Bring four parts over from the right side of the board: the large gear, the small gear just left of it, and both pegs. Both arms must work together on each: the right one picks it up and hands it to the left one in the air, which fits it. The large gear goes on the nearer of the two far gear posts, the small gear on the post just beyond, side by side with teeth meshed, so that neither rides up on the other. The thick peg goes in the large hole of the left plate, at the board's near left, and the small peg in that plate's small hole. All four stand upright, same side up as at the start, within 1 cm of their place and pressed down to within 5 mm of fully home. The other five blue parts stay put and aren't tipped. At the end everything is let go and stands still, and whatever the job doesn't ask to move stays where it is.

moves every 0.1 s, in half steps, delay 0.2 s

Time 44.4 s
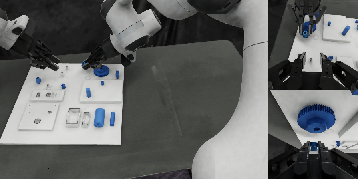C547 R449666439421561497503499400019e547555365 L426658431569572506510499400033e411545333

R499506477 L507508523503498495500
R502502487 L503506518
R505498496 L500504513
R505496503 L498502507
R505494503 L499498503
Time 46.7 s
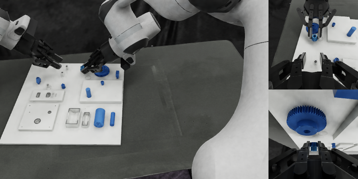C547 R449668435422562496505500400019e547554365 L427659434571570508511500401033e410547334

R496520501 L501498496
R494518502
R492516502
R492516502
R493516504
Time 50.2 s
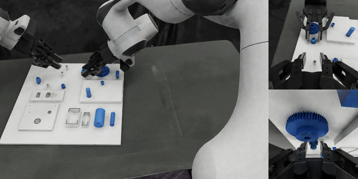C547 R448671436423564496505499400032e545556365 L427659434571570507510500401033e410546334

R502486499500500494500
R502484499501500489500
R499482498500500487500
R497484497500500487500
R496486495500500487500
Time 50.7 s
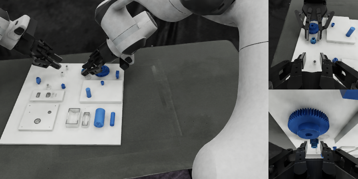C547 R448670436426567496505499400032e543554364 L427659434571570507511500401033e410546334

R500492494501500491500
R503498495
R507504496
R509506495
R509508495
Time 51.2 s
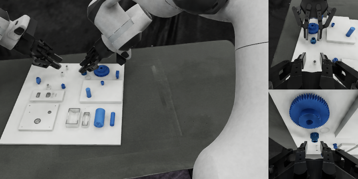C547 R446667436429570496506500400032e539552362 L427659434571570507511500401033e410546334

R509506495
R506506494
R505504494
R503502497
hold
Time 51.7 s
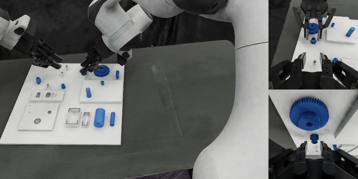C547 R447668436429571495506499400032e539552362 L427659434571570507511500401033e410546334

hold
hold
hold
hold
hold
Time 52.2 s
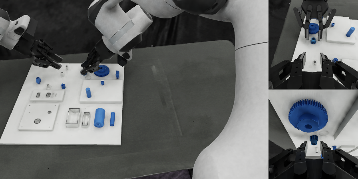C547 R448668436430571496505499400032e540551362 L427659434571570507511500401033e410546334

hold
hold
hold
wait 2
R500500500500500500468
R500500500500500500468
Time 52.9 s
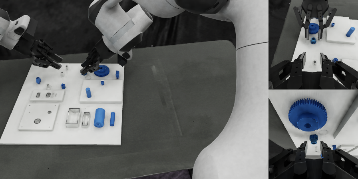C547 R448668436430571496505499400032e540551362 L427659434571570507511500401033e410546334

R500500500500500500470
R500500500500500500485
R500502500500500500486
R500502500500500500486
R500500500500500500486
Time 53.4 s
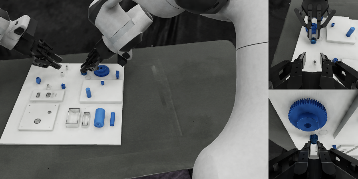C547 R448668436430571496505499400014e540551362 L427659434571570507510500401033e411546334

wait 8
R500480500500498500490 L518506503
R500460500500496500490 L535510506
R500460500 L535510504
R494452495498494501490 L535512504
R493454492496494499490 L530510503
R493458490496496499490 L524508503
R493468492496498499490 L520504502
R489478491496498499490 L517502501
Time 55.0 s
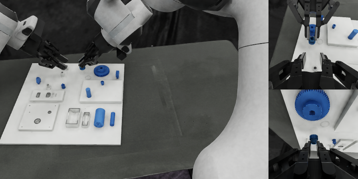C547 R447660437429571496508502400014e540548360 L433660435570572506509500400033e413547335

R484486490493496498490 L517502501
R480492490493496498490 L517502501503496495500
R477494493494496500490 L519502500503496495500
R474494496 L519502500501496496500
R472494498 L521502500501496496500
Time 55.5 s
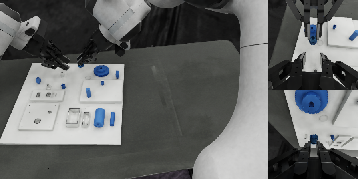C547 R445657435430571494510502401014e540546359 L434661435569572506509500400033e414547335

R475494501 L519500500501496496500
R478494505 L515500500503496495500
R483494507 L512498498503496495500
R486496509 L510498499503496495500
R488496508 L510498497503496495500
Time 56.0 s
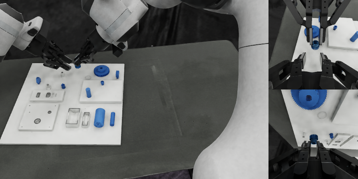C547 R443657434430571493511501401014e539546359 L436661435569572506509500400033e414547335

R488498508 L510498497503496495500
R490498507 L510498497503496495500
R492502507 L505496496
R495506506 L501494496
R499508503 L497494497
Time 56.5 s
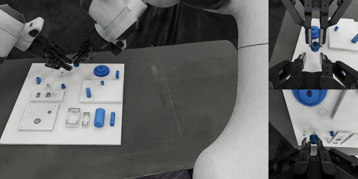C547 R442656435430571492511500401014e538546359 L437662435570571507511499401033e414547335

R499510503 L495492497
R499508503 L497492497
R499506503 L499494498
L503494497
L503494497
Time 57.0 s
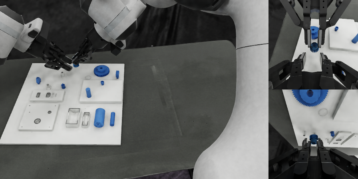C547 R442657435430571492511499401014e537547359 L437662435571570508511501401033e413547335

L503496497
hold
hold
hold
hold
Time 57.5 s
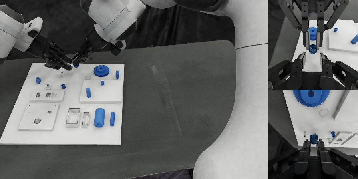C547 R442657435430571492511499401014e537547359 L437661435571570508511501401033e414547335

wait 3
L505502503
L511502503
L514502504
L516502503
L516502503
L512502505
L509502503
L505502503
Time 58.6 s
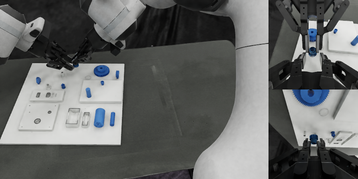C547 R441657435430571492511499401014e537547359 L439661435571570508510501401033e414547335

L503502503
L503502503
L503502503
L503502501
hold
hold
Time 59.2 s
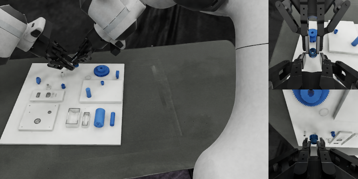C547 R441657435430571492511499401014e537547359 L439661435571570508510501401033e415547335

hold
hold
hold
L501500502497500499467
L501500502497500499467
L501500502500500500468
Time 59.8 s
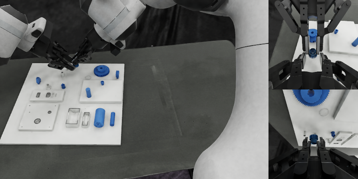C547 R441657435430571492511500401014e537547359 L440661435571570508511501401032e415547335

L500500500500502500481
L500500500500502500481
L500500500500502500481
R502498499500500500532
R502498499500500500532
R502498499500500500532
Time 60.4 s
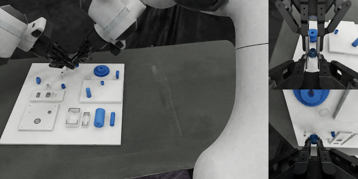C547 R442657435430571492511500401014e537547359 L440661435571570508511501401019e415547335

R502500499499500498522
R501500497499500498510
hold
hold
hold
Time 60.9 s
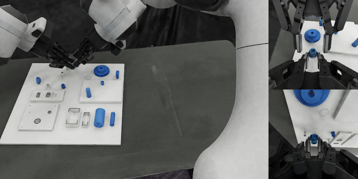C547 R442657435430571492511500401045e538547359 L440661435571570508511501401019e415547335

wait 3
L498504501
L498504501
L498504501
R522490504 L475500506500498500490
R544480507 L453498511499494498490
R572484509 L441502520499492498490
R591490509498502501500 L440508529499490498490
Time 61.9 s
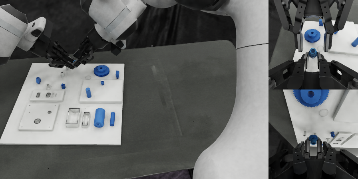C547 R444656436430571493511500401045e539545359 L437661436570571508511501401019e414547335

R599498509 L448514533499488496490
R592510505499502504500 L468524531499488496490
R576516501501502504500 L482528524497488497490
R556518499 L494528521497488497490
R537512497502502506500 L498524520499490496490
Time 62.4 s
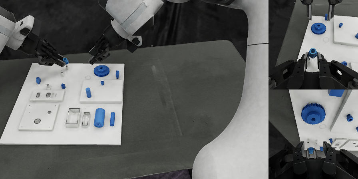C547 R461657438432573494507499400045e545543358 L429663439570570512516501401019e411550336

R523510499502504506500 L498518520501488497490
R517506501502504508500 L498516520501486497490
R514506504502506508500 L500514519501484497490
R514506506504506507500 L502512518501484496490
R511504507504506507500 L503510516501486496490
